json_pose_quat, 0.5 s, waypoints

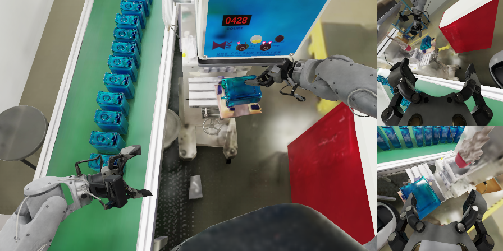R 607 -296 227, 68 53 -51, 69 -69 22, 118. L 362 105 248, 8 -97 -21, -82 5 -57, 120. Camera 200 38 920, 35 -10 -93, -28 -96 0
{"right": {"position": [0.607, -0.296, 0.227], "rotation": [0.101, -0.779, -0.383, -0.487], "gripper": 0.118}, "left": {"position": [0.362, 0.105, 0.248], "rotation": [0.264, 0.387, -0.676, 0.569], "gripper": 0.120}}

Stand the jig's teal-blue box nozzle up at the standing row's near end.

{"right": {"position": [0.569, -0.326, 0.210], "rotation": [0.169, -0.716, -0.577, -0.354], "gripper": 0.119}, "left": {"gripper": 0.121}}
